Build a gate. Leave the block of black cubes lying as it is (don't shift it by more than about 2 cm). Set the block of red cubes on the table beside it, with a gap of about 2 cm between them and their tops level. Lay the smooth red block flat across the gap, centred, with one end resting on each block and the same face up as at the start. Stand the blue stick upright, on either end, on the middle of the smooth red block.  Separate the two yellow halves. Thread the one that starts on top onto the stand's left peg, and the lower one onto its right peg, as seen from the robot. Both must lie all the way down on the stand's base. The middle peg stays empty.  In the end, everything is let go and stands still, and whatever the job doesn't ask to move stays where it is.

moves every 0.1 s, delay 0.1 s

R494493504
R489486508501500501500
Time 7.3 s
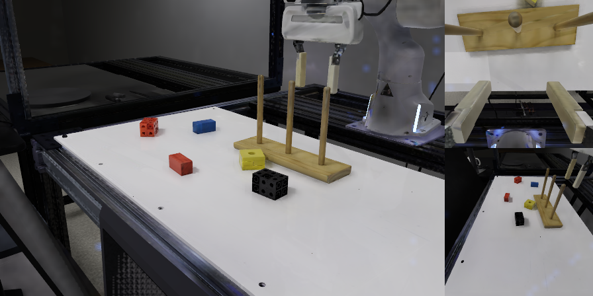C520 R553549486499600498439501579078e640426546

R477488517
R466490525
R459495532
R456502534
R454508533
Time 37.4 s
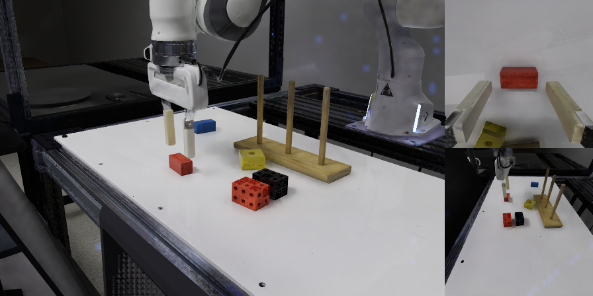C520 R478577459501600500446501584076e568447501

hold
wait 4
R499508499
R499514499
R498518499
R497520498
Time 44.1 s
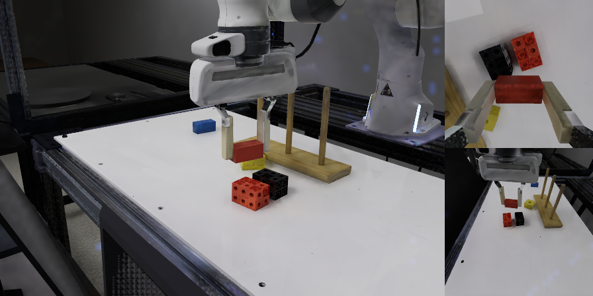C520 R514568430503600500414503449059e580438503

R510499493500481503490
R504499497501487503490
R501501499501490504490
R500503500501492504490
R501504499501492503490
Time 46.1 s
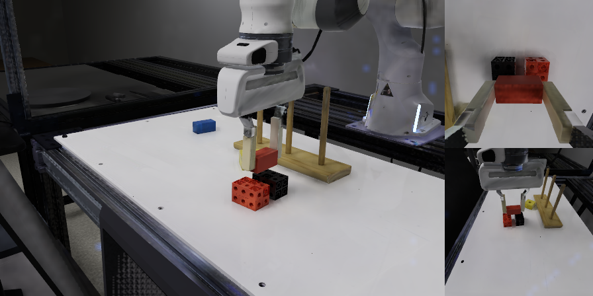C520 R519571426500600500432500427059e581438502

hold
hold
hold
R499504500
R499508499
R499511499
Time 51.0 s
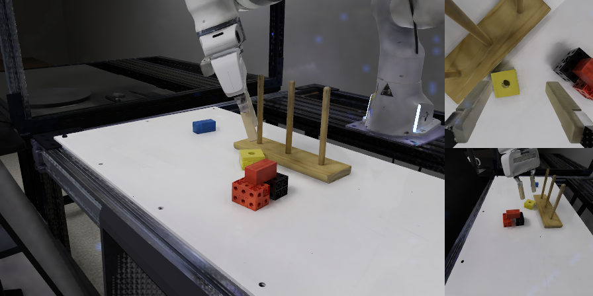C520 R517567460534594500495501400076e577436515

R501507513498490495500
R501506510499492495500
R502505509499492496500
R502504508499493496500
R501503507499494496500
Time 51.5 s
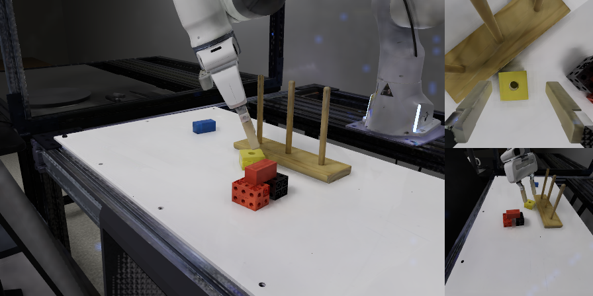C520 R517573464539592503505501400076e572439515

R501503508499494496500
R501502508499494496500
R501502508499494496500
R501499506499495497500
R501496505499496497500
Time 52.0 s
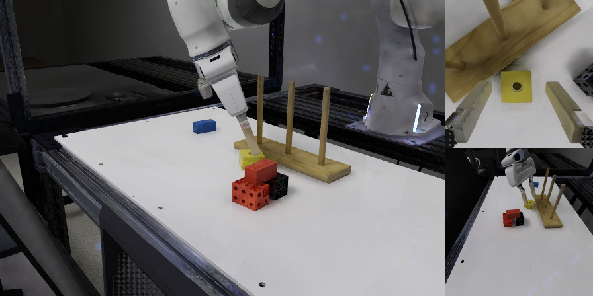C520 R517576465540591505509501400076e569441515

R502494504499497498500
R502493504499498498500
R502492504499498498500
R502492504499498498500
R502493504
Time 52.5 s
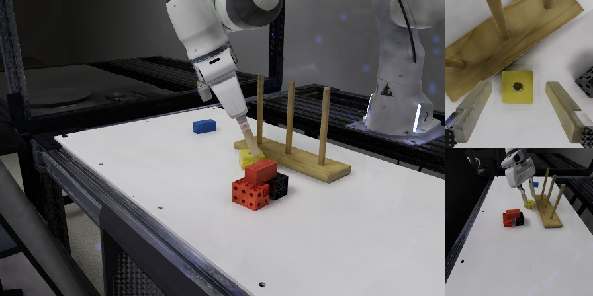C520 R517576466542591506511501401076e568442515

R501494503
R502496501
R503496499
R503497498
R503497499
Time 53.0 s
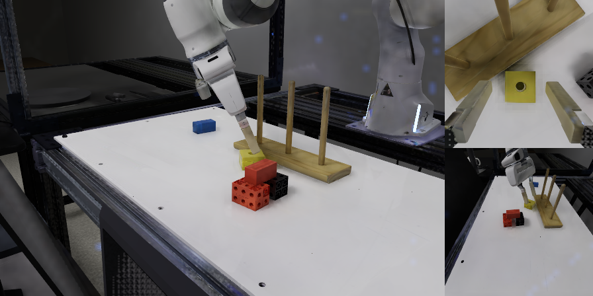C520 R517575466543590506512500401076e568442515

R502498500
R502499501
R502500501
R502501501
R503501501
R503501500
R502501500
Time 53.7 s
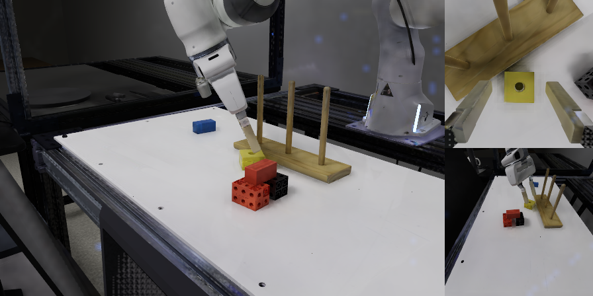C520 R517575466543590506512500401076e569442516

hold
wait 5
R499505499
R499509499
R499511499
R499512499
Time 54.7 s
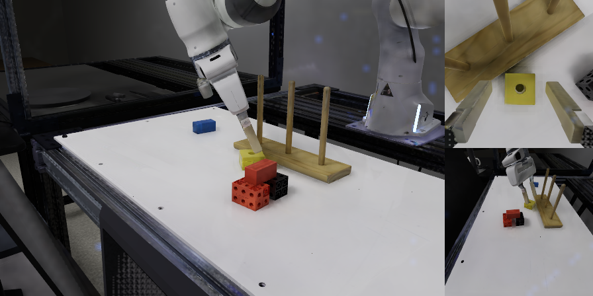C520 R518575467542590506512501401076e569441516

R498514499
R498515498
R497516498
R496516498
R496515498
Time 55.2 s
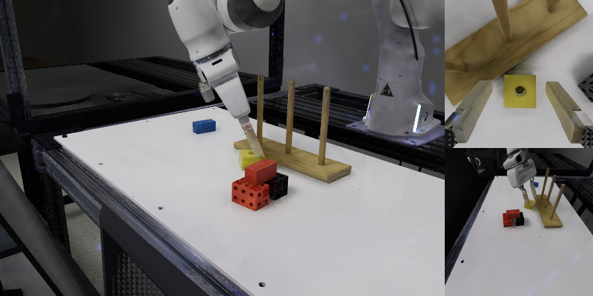C520 R519578467542591505512500401076e568442516

R496513499
R495510499
R495509499
R495508499
R495508499
R495507499
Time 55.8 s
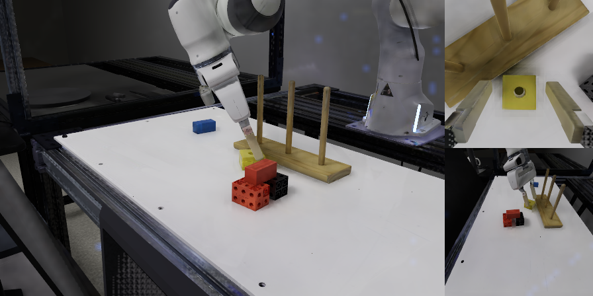C520 R519580466542590505512500401076e567443515

R495506500
R495503499
R495501499
R497499499
hold
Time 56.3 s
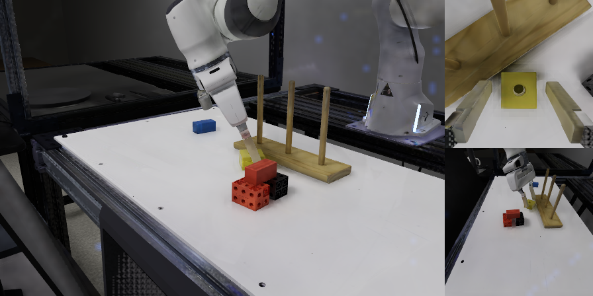C520 R518581466543590504511499401076e566444515

R501499501
R502499502
R502499502
R502499502
R501499502
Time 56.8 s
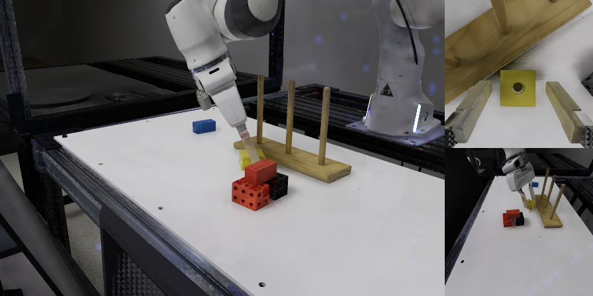C520 R517581466542591505512500401076e566444515

R501498502
R501498501
hold
hold
hold
R500499500499500500460
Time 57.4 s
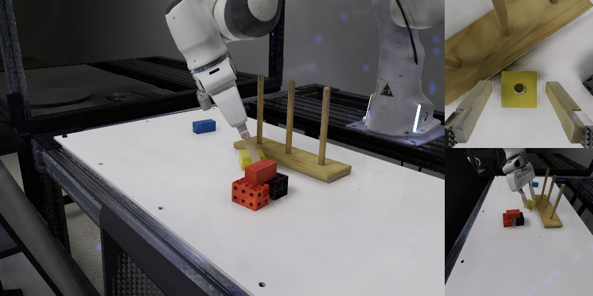C520 R518581466543590505512500401076e566444515

R500499500499500500460
R501499500499500500460
R501499500499500500460
R501499500499500500460
R501499500499500500460
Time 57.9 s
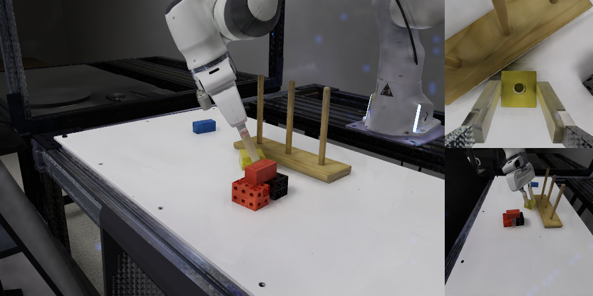C520 R518581466542590505512500401049e566444515

R501487500
R501475500
R505453498499494500490
R509436494499489500490
R517427487498484500490
R523424482498482500490
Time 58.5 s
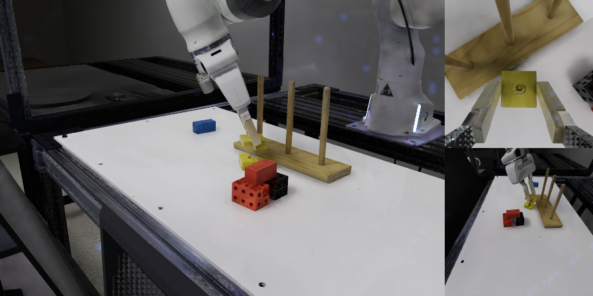C520 R518569466542590509518501402049e571440515

R530429477498480500490
R535435474499480500490
R541442471499480500490
R545447470498480500490
R546458478498481499490
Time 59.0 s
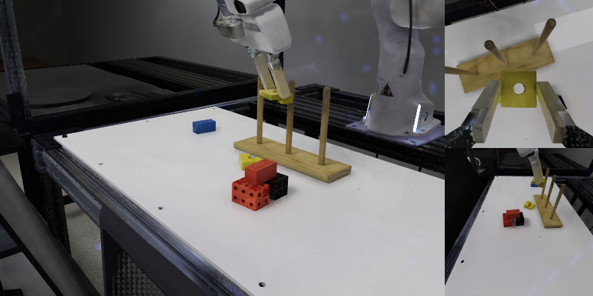C520 R532541456538591520543502410049e588430515

R544469487498484499490
R540480495497488498490
R532489499497491498490
R527497505497493498490
R524502507497495498490
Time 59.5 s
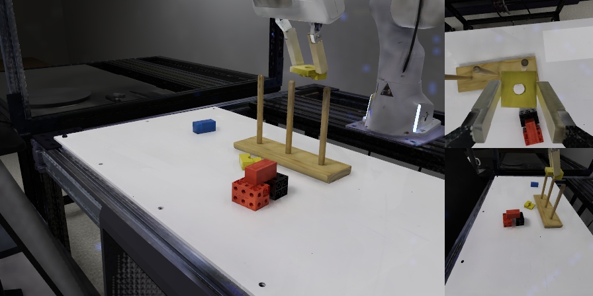C520 R543532453534591526556503417049e598426515

R523504507497496498490
R521505506497496498490
R518504504497496499490
R516504502496497499490
R514504500496497500490
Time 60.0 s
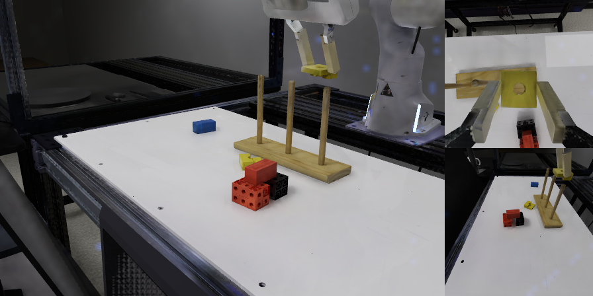C520 R550532457534590529560503420049e604425516

R513504500496497500490
R513504499496497500490
R511503497495498500490
R508503496495499500490
R505503495495499500490
